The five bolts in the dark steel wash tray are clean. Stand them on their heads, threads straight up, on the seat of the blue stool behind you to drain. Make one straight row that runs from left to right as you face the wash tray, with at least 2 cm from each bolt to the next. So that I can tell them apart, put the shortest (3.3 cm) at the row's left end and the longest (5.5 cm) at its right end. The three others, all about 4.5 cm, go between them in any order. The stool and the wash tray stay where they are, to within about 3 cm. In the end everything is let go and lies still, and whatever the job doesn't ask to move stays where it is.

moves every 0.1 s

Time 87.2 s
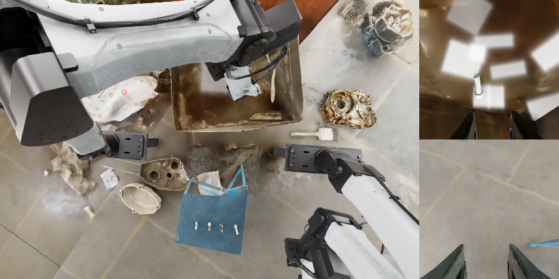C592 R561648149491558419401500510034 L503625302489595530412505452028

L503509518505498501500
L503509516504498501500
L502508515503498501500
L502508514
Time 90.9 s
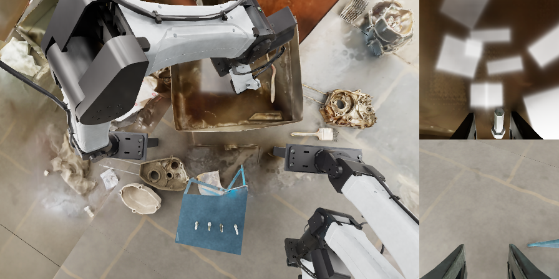C592 R561648149491558419401500511034 L505638310483593532413501450019

L496506497498499502472
L497505497498499501492
L498505496499499501492
L498505497499499501492
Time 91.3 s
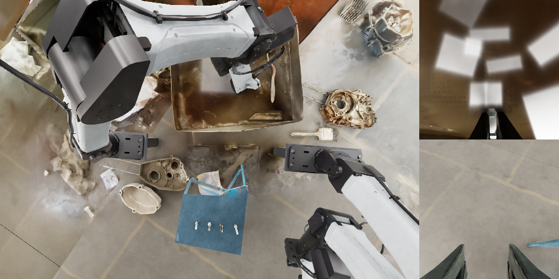C592 R561648149491558419401500511034 L504638310482593532414501450009

L497505497
L498505496
L498505497
L498505497
L498505497
L498505497
L498505497
L498505497
L498505497
L498505497
L498505497
L498505497
L498505497
L499495498500500499492
L501486500501499496492
L500472497500500496492
L499458494500500496492
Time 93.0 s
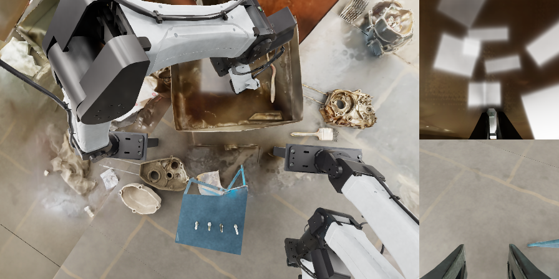C592 R561648149491558419401500511034 L504638310481593532414500449009

L499444482497501491492
L505431476495503484492
L506432467495503481492
L501446459493504484492
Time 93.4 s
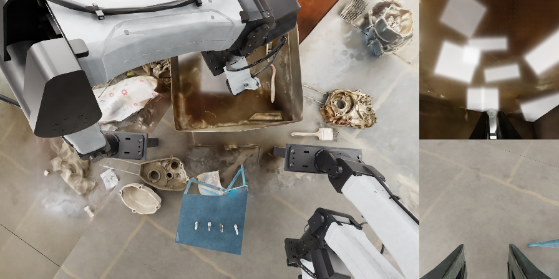C592 R561648149491558419401500511034 L501626304486596525414501449009

L496462453491505488492
L495472450490505489492
L494473450491504488492
L494473450491504488492
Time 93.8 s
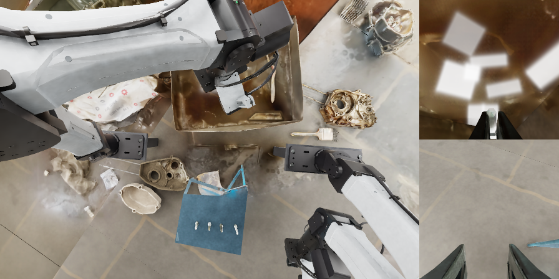C592 R561648149491558419401500511034 L499620291493599516412501453009

L494475449491504488492
L493479449490504489492
L491481449490504489492
L491483449488504488492
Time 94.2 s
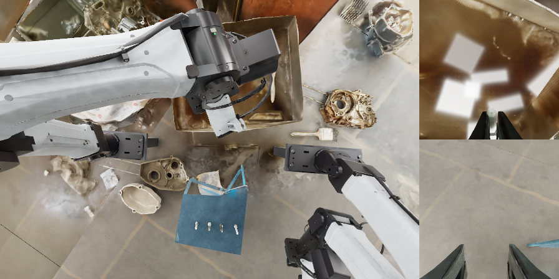C592 R561648149491558419401500511034 L495617274500600504410502457009

L492484448487505487492
L494486448485505486492
L494487447484506487492
L493489447483506487492
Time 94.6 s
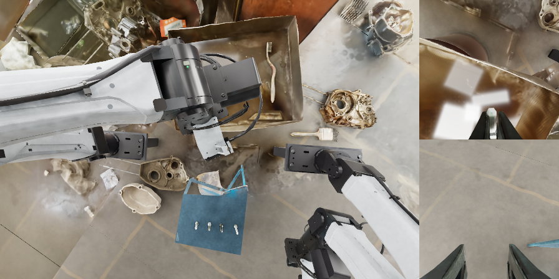C592 R561648149491558419401500511034 L491617260507599490408502461009

L493490447483506487492
L492491447482507488492
L491492447482507489492
L491493447482507489492
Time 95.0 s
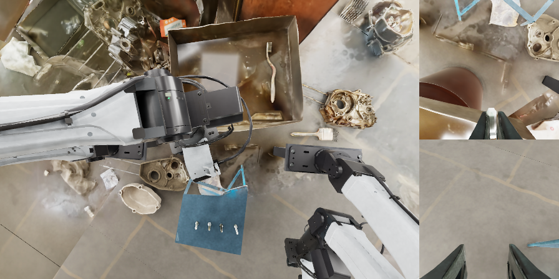C592 R561648149491558419401500511034 L488619245512596473406503466009

L490493446482507490492
L490494447481507490492
L489495447481507491492
L488496448480508492492
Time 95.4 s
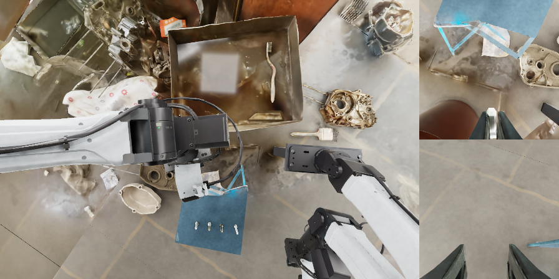C592 R561648149491558419401500511034 L486622230515589457404503473009

L487496448480508493492
L487497449480508493492
L486498449480508494492
L485498450480508495492
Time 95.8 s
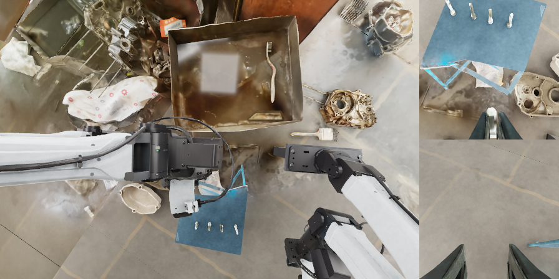C592 R561648149491558419401500511034 L483626216516580442402505480009

L484499451480509497492
L483503452480509499492
L481506453480509500492
L479509454481510502492
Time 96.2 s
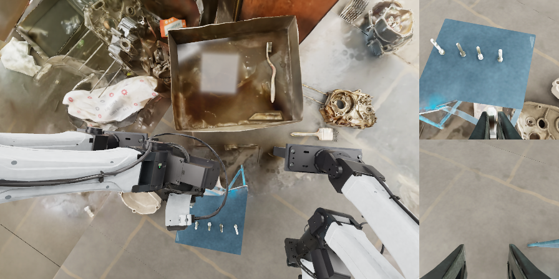C592 R561648149491558419401500511034 L481630202514567427401508488009

L478509456481510503492
L478511458482511504492
L477512460482511505492
L477514462483511505492
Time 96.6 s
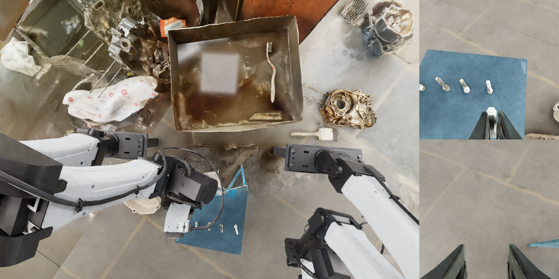C592 R561648149491558419401500511034 L478638188507554416400509498009

L476515464483512505492
L477518467484513506492
L478520469484513507492
L482521473485513505492
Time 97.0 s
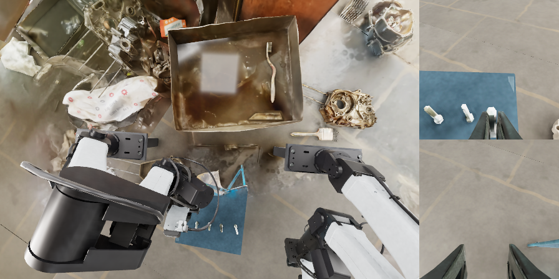C592 R561648149491558419401500511034 L473649179496541409400506507009

L489519475485513504492
L493508482488510502492
L495505486492507501492
L497503488494506499492
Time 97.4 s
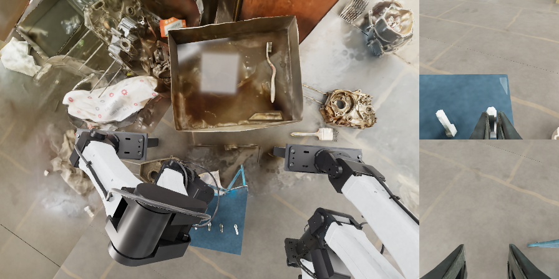C592 R561648149491558419401500511034 L471658175488533406401502513009

L498503490495505498492
L499502491496504498492
L500500492496503499492
L501499492497503499492
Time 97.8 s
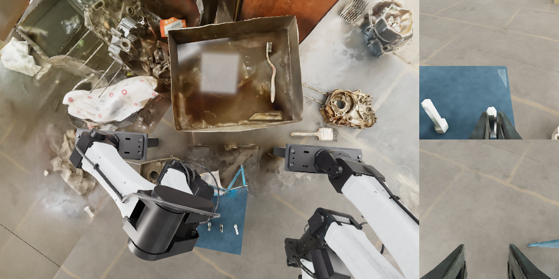C592 R561648149491558419401500511034 L470663175487533406401500514009

L501498493497503499492
L502494492497504498492
L501495493497504498492
L501497493497503498492
